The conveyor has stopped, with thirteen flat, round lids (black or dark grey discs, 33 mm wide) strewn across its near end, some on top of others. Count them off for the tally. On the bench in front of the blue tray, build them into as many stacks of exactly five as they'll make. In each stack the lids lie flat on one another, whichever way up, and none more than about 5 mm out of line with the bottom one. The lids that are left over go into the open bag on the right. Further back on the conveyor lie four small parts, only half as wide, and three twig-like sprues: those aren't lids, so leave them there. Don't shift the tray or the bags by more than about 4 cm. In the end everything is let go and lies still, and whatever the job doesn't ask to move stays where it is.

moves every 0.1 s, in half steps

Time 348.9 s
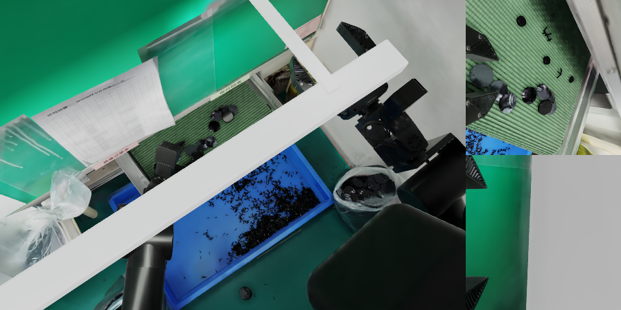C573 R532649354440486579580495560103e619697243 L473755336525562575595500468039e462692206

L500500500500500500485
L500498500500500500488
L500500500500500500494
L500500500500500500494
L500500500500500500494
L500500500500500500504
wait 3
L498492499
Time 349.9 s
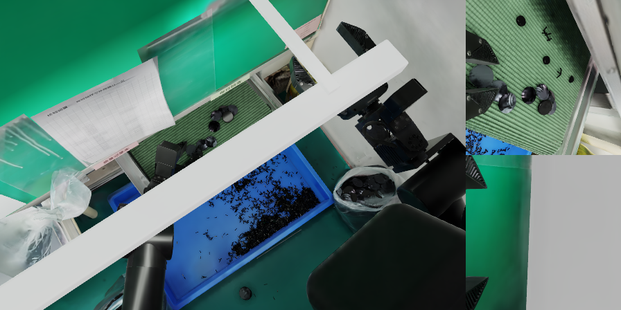C573 R532649354440486579580495560103e619697243 L473755336525562575595500468032e462692206

L498486496
L499464489
L499450479
L525460451
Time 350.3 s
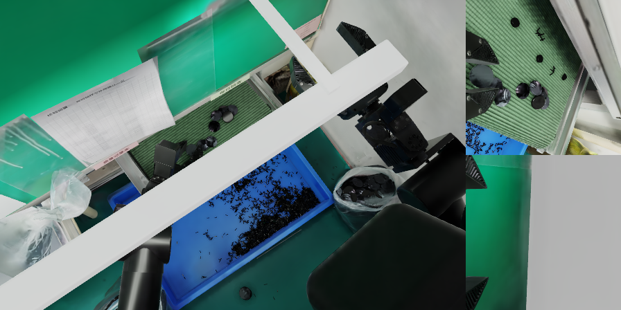C573 R532649354440486579580495560103e619697243 L474747333525561575595501468032e461691201

L551478425499498502500
L576502400498494499500
L584506393498492499500
L591524384497490498500e555510391
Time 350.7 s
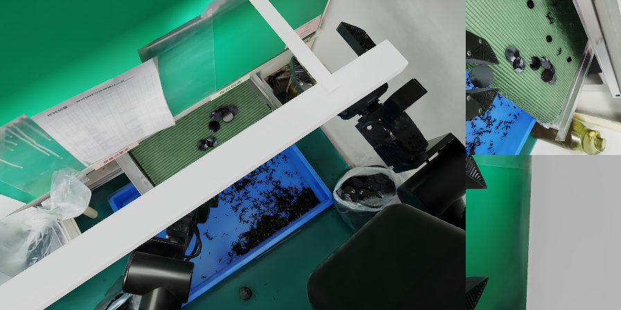C573 R532649354440486579580495560103e619697243 L488745316520561577596502473032e464691184

L589530387498488499500e564504393
L590542382497486495500
L589548384497488495500
L587556383495488496500
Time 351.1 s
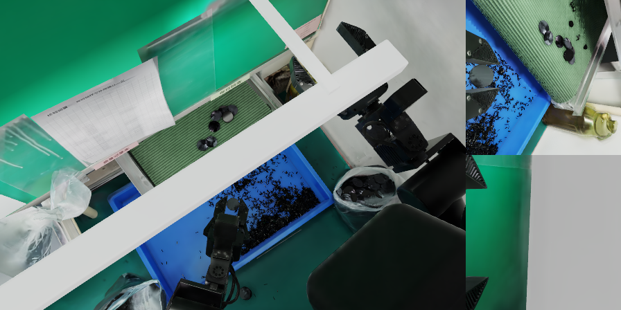C573 R532649354440486579580495560103e619697243 L503752295512560579599502483032e476690165

L590558382495488496500
L590556382495488496500e566470422
L588558381494488498500e568470429
L587564385495488496500
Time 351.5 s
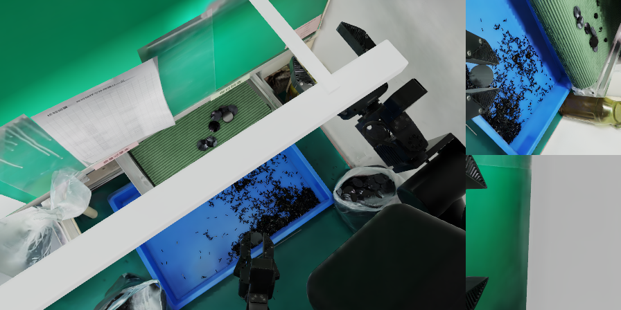C573 R532649354440486579580495560103e619697243 L518761275505560580600502492032e487685151

L586572390495490496500
L571594406495494496500
L561610423495496496500
L531612451
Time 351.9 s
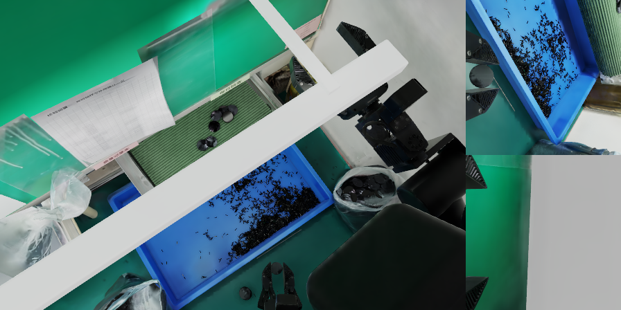C573 R532649354440486579580495560103e619697243 L531780258502561579600500497032e497685149

L520604475
L504580495e539532541
L503564500e534526537
L496540502
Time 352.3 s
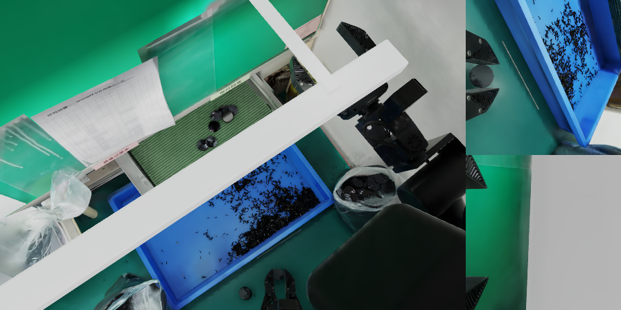C573 R532649354440486579580495560103e619697243 L533795255503562579600500497032e504691156

L496526502
L496510505
L498502503
hold
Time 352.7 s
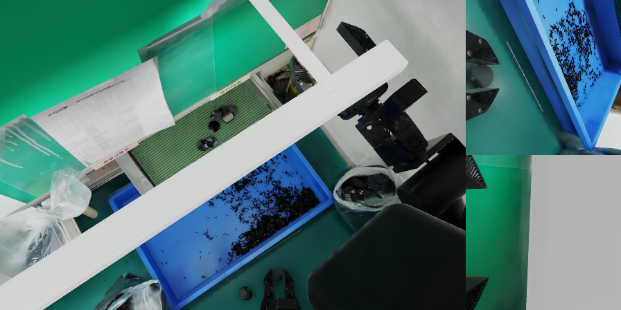C573 R532649354440486579580495560103e619697243 L533797255502562579600500497032e505692158

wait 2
L500506500
L500510500
L500512500
L499508502
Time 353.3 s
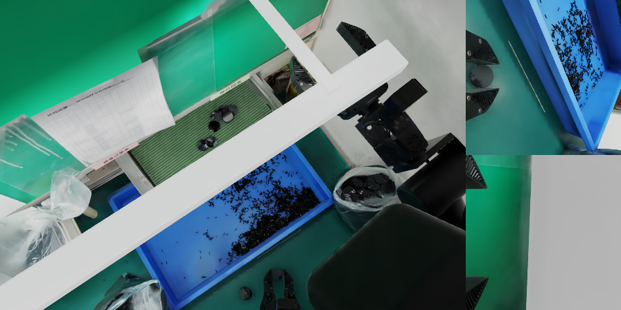C573 R532649354440486579580495560103e619697243 L533799255502562579600501497032e505693159

L500504500500500500514
L500500500500500500510
L502500501500500500507
hold
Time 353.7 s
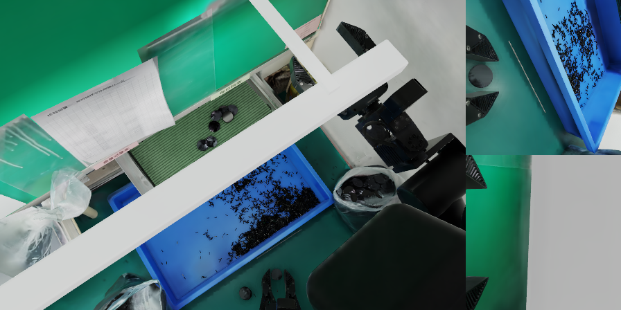C573 R532649354440486579580495560103e619697243 L533799256502562579600501497040e505693159

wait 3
L500490500
L500478500
L498448499
L497428498
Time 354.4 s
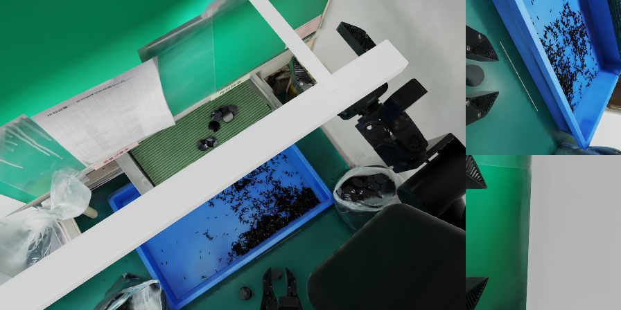C573 R532649354440486579580495560103e619697243 L533792257502562579600501497040e503690155

L489404507
L483390515
L468388541502506501500
L455396561503514502500e462480483
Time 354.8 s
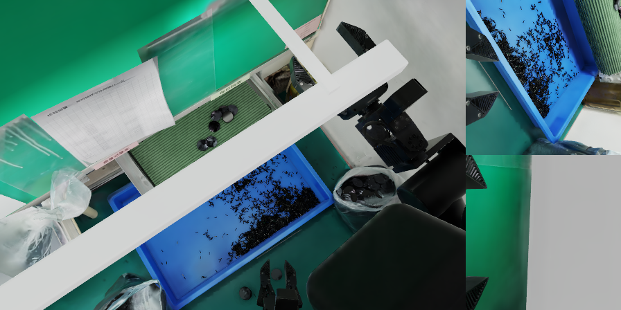C573 R532649354440486579580495560103e619697243 L529772263505562578600501493040e496684148

L436416585503518505500e459502511
L426434597502518507500
L421440611507522508500
L417440615508524509500
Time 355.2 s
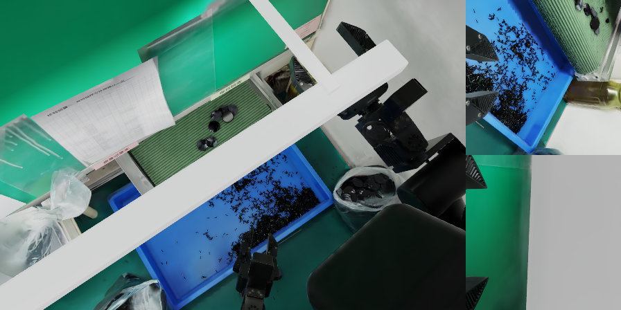C573 R532649354440486579580495560103e619697243 L517760280516562577597503477040e487687154

L413444615507524511500
L413440617507522511500
L412446619505520509500e445528596
L412454619505520509500e450522603
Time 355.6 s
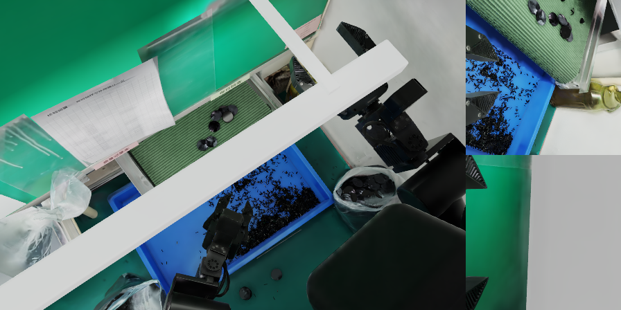C573 R532649354440486579580495560103e619697243 L502751301526562574592508461040e475693171

L412464622507514508500
L409474622505510507500
L425484609503506502500
L435490596
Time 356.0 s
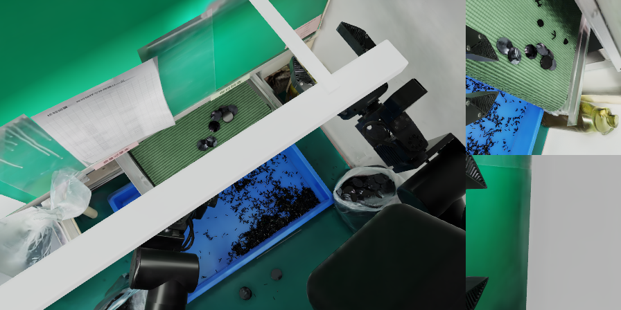C573 R532649354440486579580495560103e619697243 L487748323530562573588511455040e468695191

L457496568
L469496547
L487498523
L495498509
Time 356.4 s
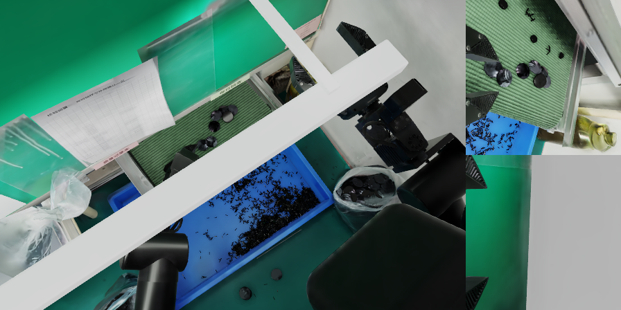C573 R532649354440486579580495560103e619697243 L481748331529561574589512455040e466695199

hold
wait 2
L505502509
L511504519
L518506535
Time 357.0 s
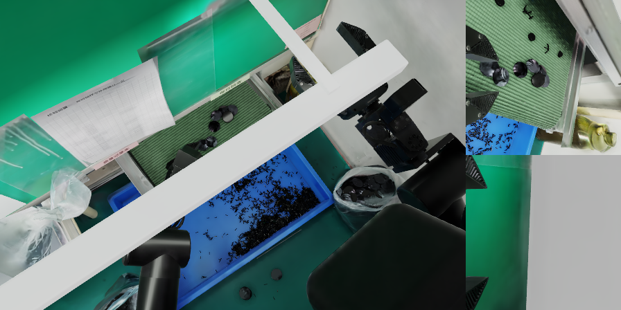C573 R532649354440486579580495560103e619697243 L483749333529561573588512455040e467695202

L523510546
L522514543
L517518534
L510518520
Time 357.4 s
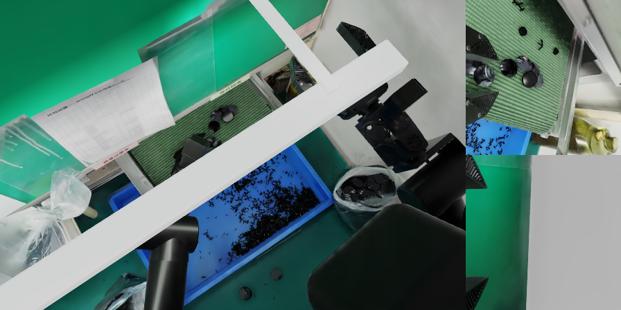C573 R532649354440486579580495560103e619697243 L486752340530561573588512455040e470696209

L506516515
L503512510
L502508504
L500502503500498503485
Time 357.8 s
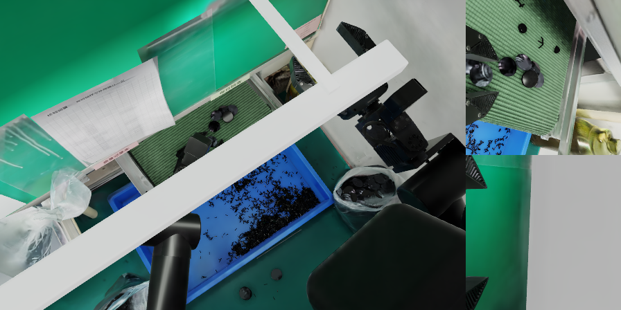C573 R532649354440486579580495560103e619697243 L487755342529561574589512455039e471696211

L499500502500498503485
L503498500500500500488
L501500498500500500495
L501500498500500500495
L501502498500500500494
L500502497500500500504
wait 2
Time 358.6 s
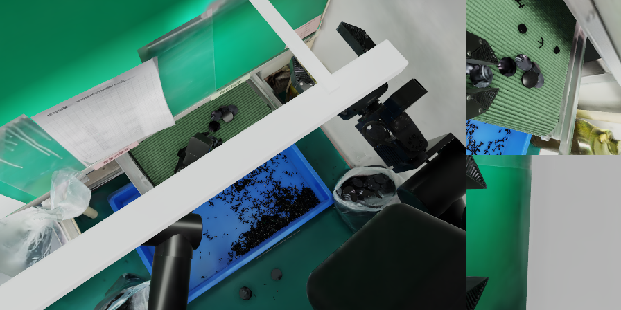C573 R532649354440486579580495560103e619697243 L487755342528561574589513455031e472696211

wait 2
L498492499
L497484498
L500468487
L500454477
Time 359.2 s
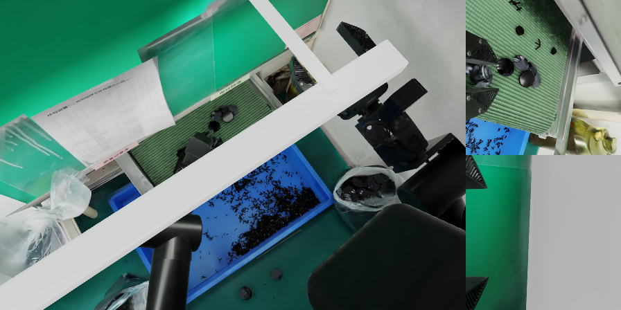C573 R532649354440486579580495560103e619697243 L487750340528561574589513455031e471696208

L522464449
L541480422501498498500
L560502394499492494500
L565510385499486494500
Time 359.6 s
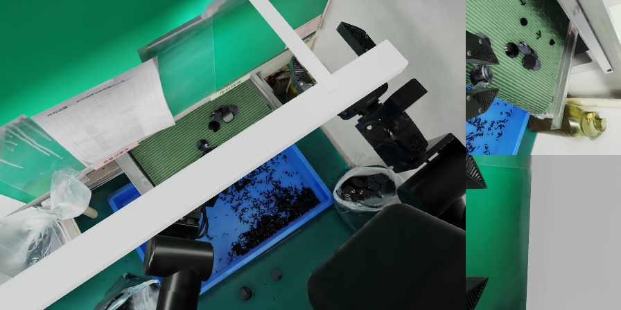C573 R532649354440486579580495560103e619697243 L495745325525559576591513460031e473697192

L571524378499484492500
L569534376499484492500
L566546377499482492500
L565550378500480490500e574472383
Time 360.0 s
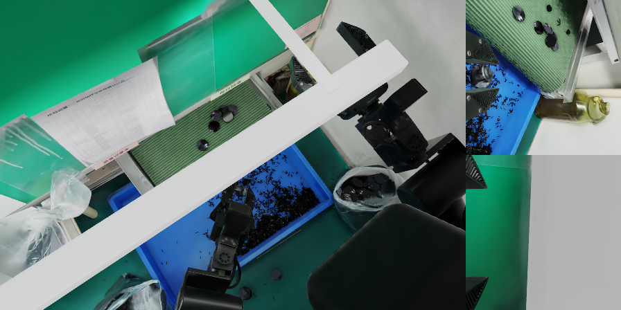C573 R532649354440486579580495560103e619697243 L507749304517556581596510472031e484695169

L565556378499480489500e575462391
L566558377499480489500
L565558378497480490500
L568562375496482492500
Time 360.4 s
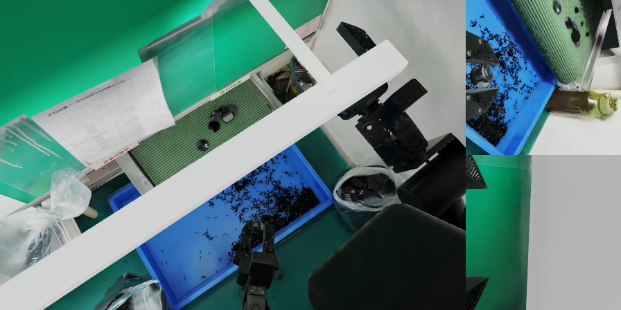C573 R532649354440486579580495560103e619697243 L518758282508553585599505488031e496687152

L567566379496484492500
L564572383496486492500
L554590402498490493500
L547608417498496496500e548516517
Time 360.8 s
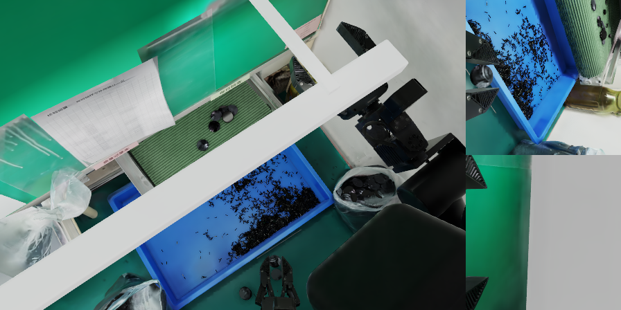C573 R532649354440486579580495560103e619697243 L530773261503552586600501496031e504684147

L530610449e543532539
L514604476
L502580497
L500562503
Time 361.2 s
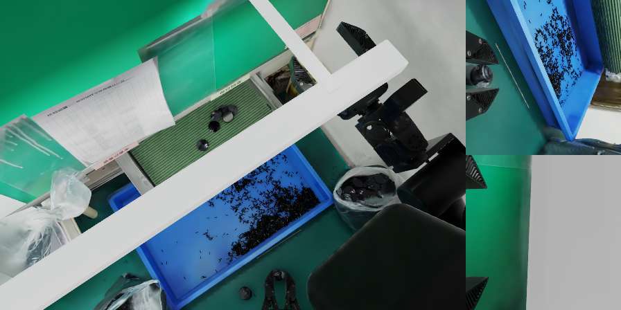C573 R532649354440486579580495560103e619697243 L533791255503553585600500497031e510690155

L499538507
L499524507
L501510506
L501504506
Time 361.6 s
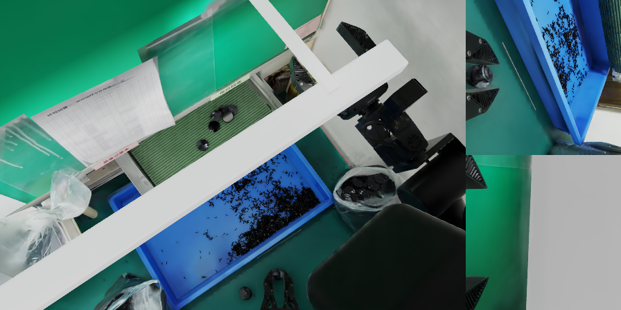C573 R532649354440486579580495560103e619697243 L533795255503553585600501497031e510693160

L502500504
hold
hold
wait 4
L498506499
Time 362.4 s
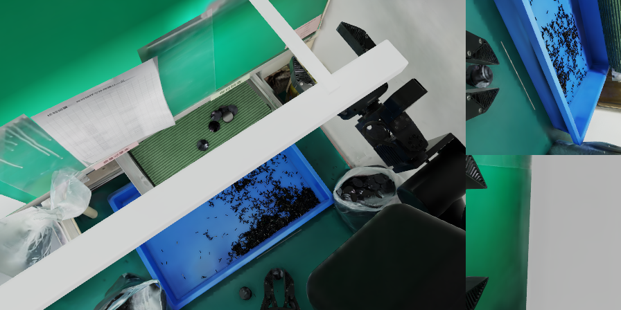C573 R532649354440486579580495560103e619697243 L533795255503553585600501497031e511693160

L498512496
L498510499
L499506502
L499502502500498500514
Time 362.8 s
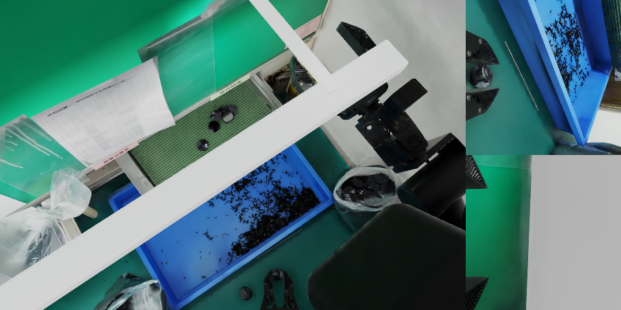C573 R532649354440486579580495560103e619697243 L533797255502553585600501497032e511694162

L500500500500498500511
L500500500500500500508e491500498
Le488500499
hold
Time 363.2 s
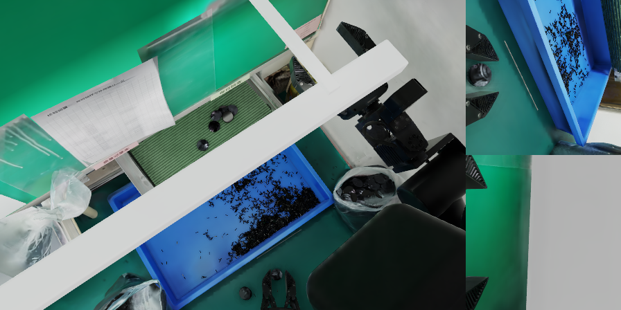C573 R532649354440486579580495560103e619697243 L533797255502553585600501497041e510694162

hold
hold
L498488499
L499476502
L500450500
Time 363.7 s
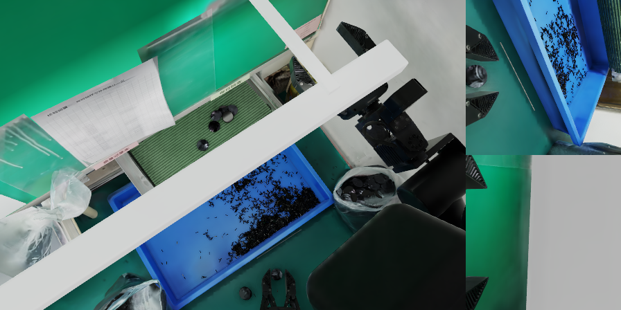C573 R532649354440486579580495560103e619697243 L532794256502553585600501497041e509692159

L498432499
L494408508
L488394516
L472392542500494497500
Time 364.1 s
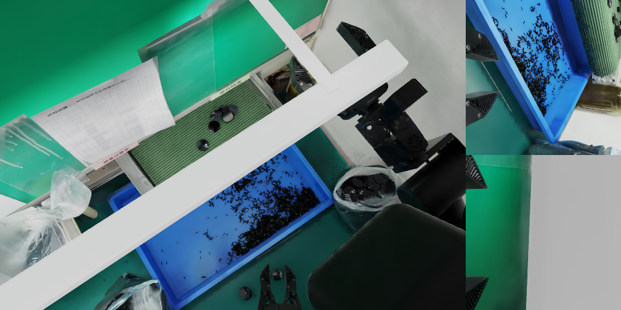C573 R532649354440486579580495560103e619697243 L529776260501554584600501498041e505685148

L462400559497490498500
L449416582498486499500
L440432593498484499500
L433442605498482499500e539532538
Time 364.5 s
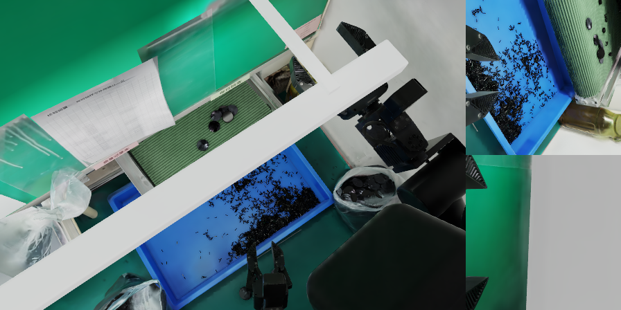C573 R532649354440486579580495560103e619697243 L519763274494558581600501507041e506685148

L430440612498480499500e542542556
L428442611498478499500
L428440614501478498500
L429444617501480498500
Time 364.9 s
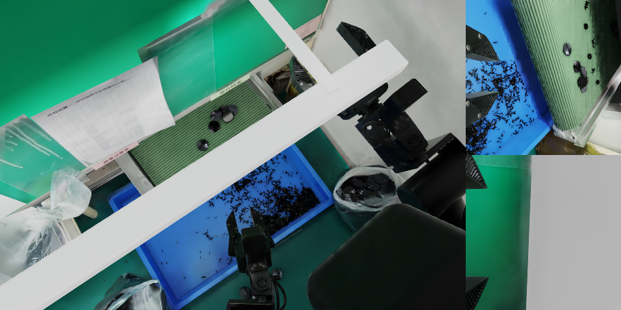C573 R532649354440486579580495560103e619697243 L505755294483561577598501521041e512694162

L427446618500482500500e491554615
L425454622503486500500e468550622
L422462625503492502500
L429480607
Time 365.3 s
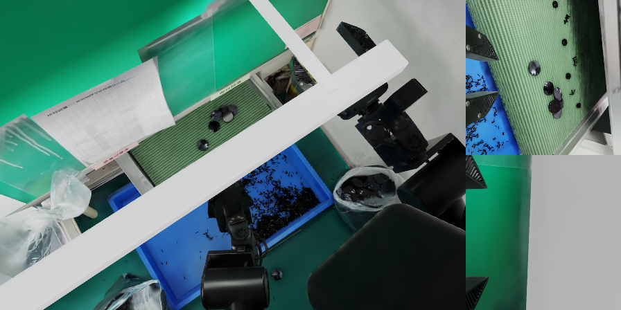C573 R532649354440486579580495560103e619697243 L491749316477563574596501529041e509702184

L442482597
L461492566e445508561
L473494547e442502541
L480498522
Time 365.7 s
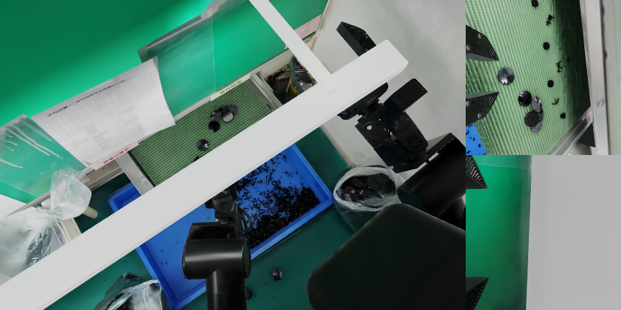C573 R532649354440486579580495560103e619697243 L483748327476562575595501530041e501704196

L494496511
L503498502
L504500501
L504500501
L504500501
hold
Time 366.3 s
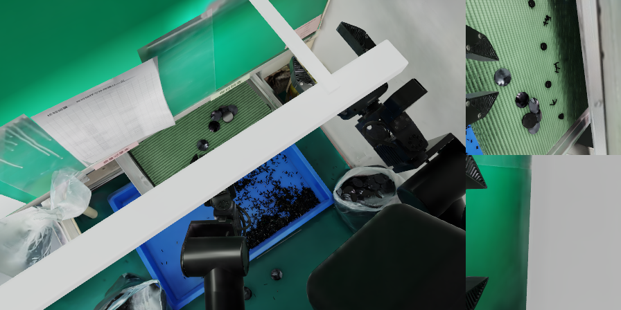C573 R532649354440486579580495560103e619697243 L483748328476562575596501530041e500704197

hold
hold
L497504510
L495506519
L492508537
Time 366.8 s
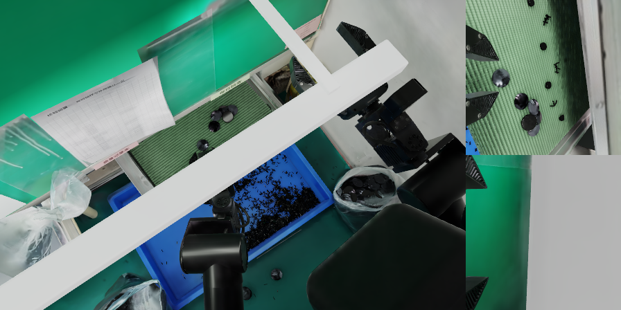C573 R532649354440486579580495560103e619697243 L482750330476562575596501530041e499704199

L488512551e461496546
L489516547e454494543
L482518536
L489518524
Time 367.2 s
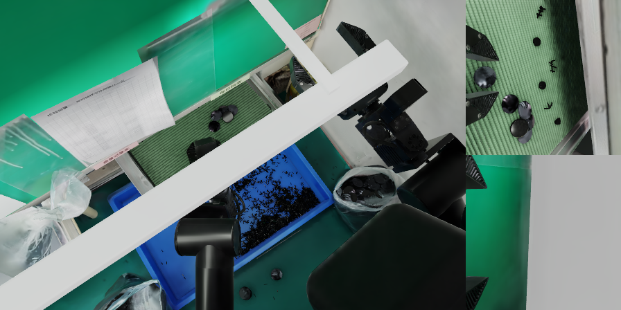C573 R532649354440486579580495560103e619697243 L479753338476562575595501530041e493703206

L495514516
L501508511e470494509
L502506507e465494506
L493502502500500503484
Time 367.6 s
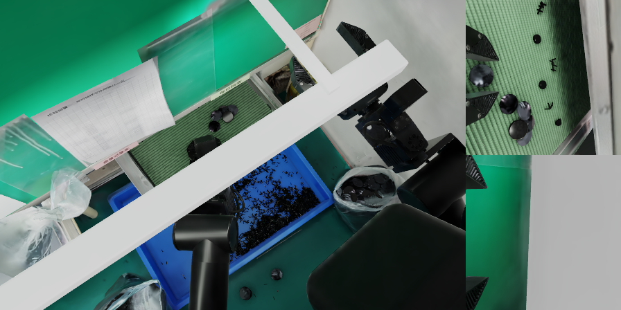C573 R532649354440486579580495560103e619697243 L479755340476562575595501530040e489702208

L497500500500500500484
L503500500500500500488
L503500500500500500494
L502500501500500500494
L502500501500500500494
L500500500500500500504
L500500500
L502500501
L500500500
L501494498
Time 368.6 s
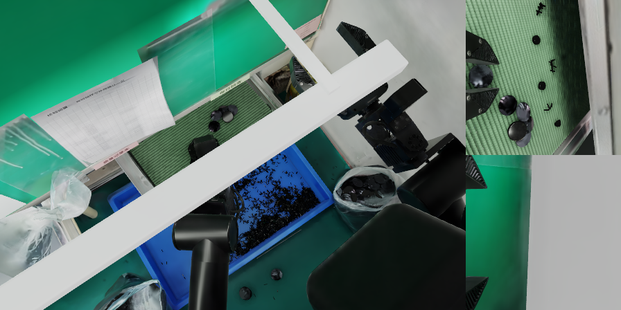C573 R532649354440486579580495560103e619697243 L479755340476562575595501530031e489702208

L501486496
L504466488
L505452481e474496482
L525458451e477500454
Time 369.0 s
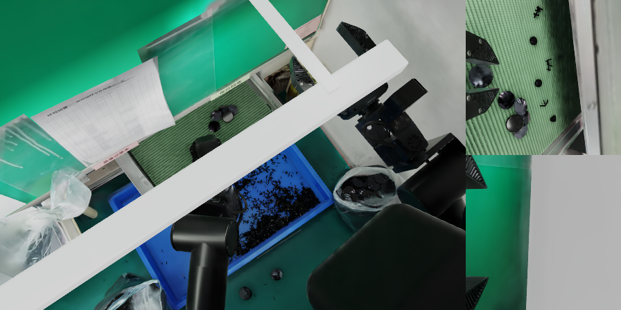C573 R532649354440486579580495560103e619697243 L481748337476562575595500531031e487702205

L541472425500504503500
L566498399498510499500
L572508386498512499500
L573522382498514499500
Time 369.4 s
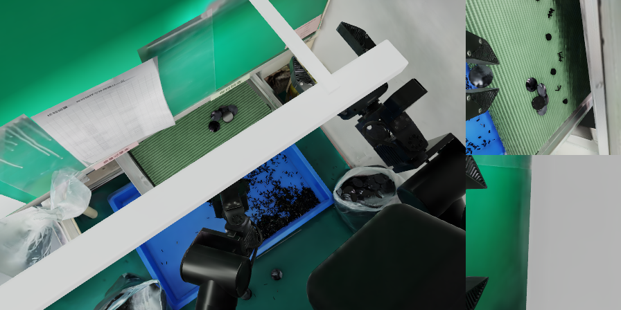C573 R532649354440486579580495560103e619697243 L493745319480561577597501525031e486701188

L574530383498514499500
L573540382497516500500
L574546383496518499500
L571552383496518499500e503462408
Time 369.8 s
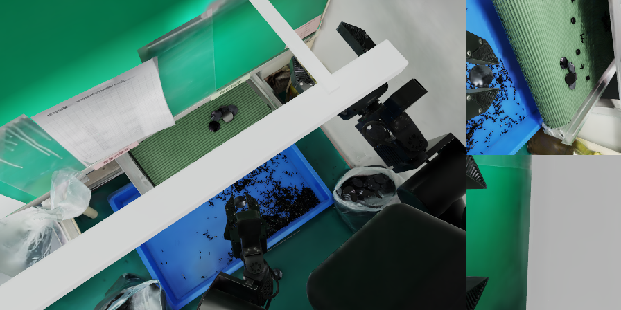C573 R532649354440486579580495560103e619697243 L506752297488560579599501514031e484695169

L570552385497518500500e507460417
L574554380497516498500
L571558380494516498500
L569562383494514498500
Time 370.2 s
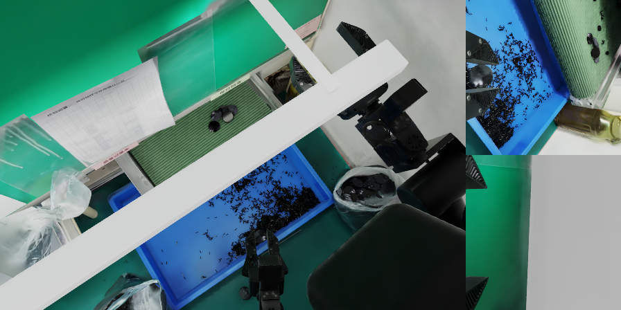C573 R532649354440486579580495560103e619697243 L520761276497560580600501503031e484688156

L568564388496514499500
L559586402496510499500
L550602417497506500500e550504488
L533604445e559520506
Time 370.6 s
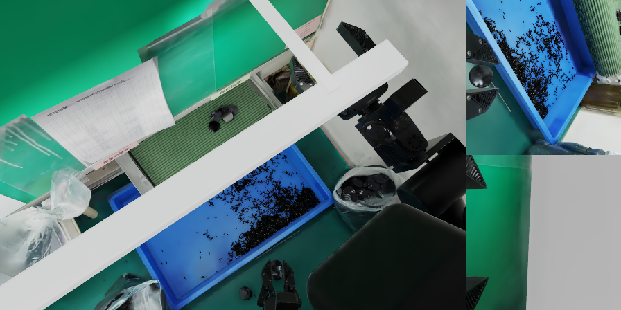C573 R532649354440486579580495560103e619697243 L531778259503560580600501496031e489687152

L521602463
L505578487
L501560498
L499536504
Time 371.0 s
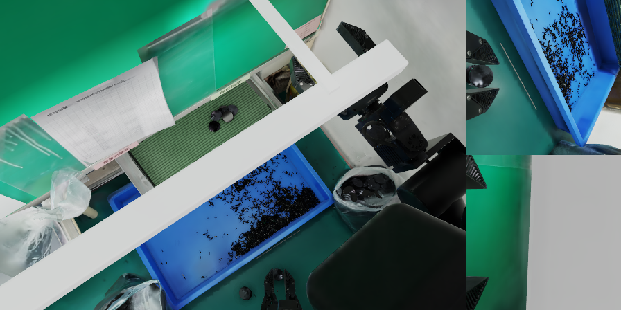C573 R532649354440486579580495560103e619697243 L533793255502561579600501497031e497691157

L499522504
L499508504
hold
hold
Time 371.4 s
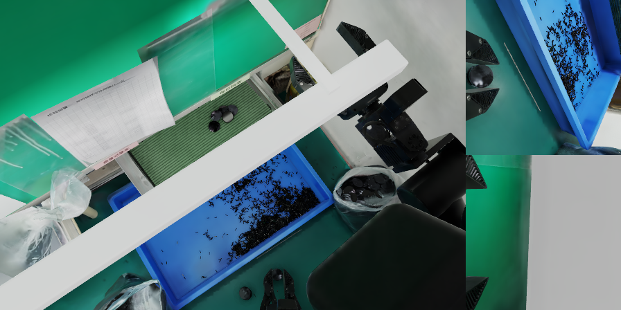C573 R532649354440486579580495560103e619697243 L533795255502561579600501497031e498692158

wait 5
L501504498
L501510498
L500510500
L499506502
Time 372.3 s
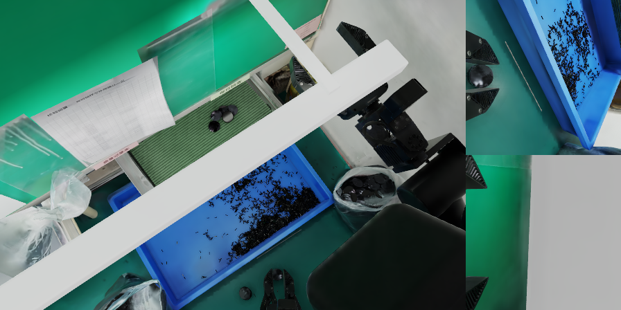C573 R532649354440486579580495560103e619697243 L533796255502561579600501497032e498693159

L499502502500500500514
L500502500500500500510
L500500500500500500507
hold
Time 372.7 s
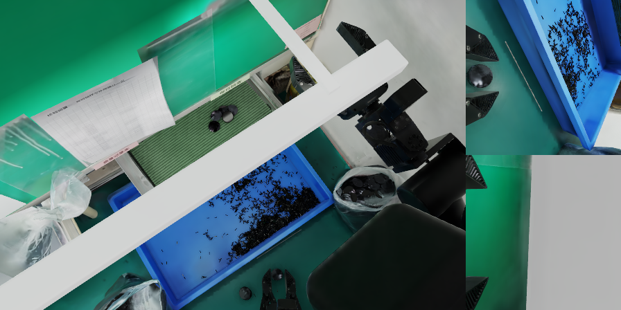C573 R532649354440486579580495560103e619697243 L533796256502561579600501497040e498693159

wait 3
L500488500
L498476499
L497448500
L496426499
